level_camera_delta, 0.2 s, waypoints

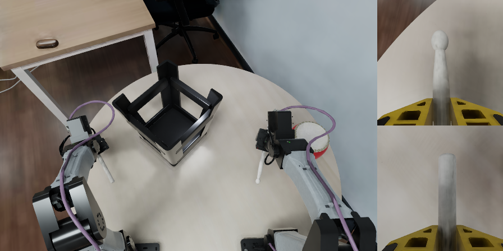R 252 762 378, 9 83 55, 95 9 -30, 13. L -372 809 382, -30 84 45, 83 -1 56, 13. Camera 889, -2 87 50, 100 2 0

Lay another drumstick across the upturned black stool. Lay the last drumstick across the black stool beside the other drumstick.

R466442522502503509487 L503445517502511502487
